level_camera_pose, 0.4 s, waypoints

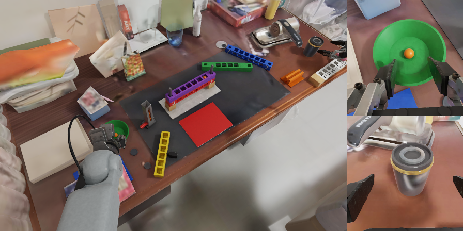R 697 738 820, -54 42 73, 80 -1 59, 99. L -229 761 365, -15 76 63, 97 0 24, 41. Camera 814, -1 86 52, 100 1 0
R674684455446542573580499559099 L443690341485576563597500524041

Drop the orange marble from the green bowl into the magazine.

R674684455446542573580499559100 L440699347484577562597500524040
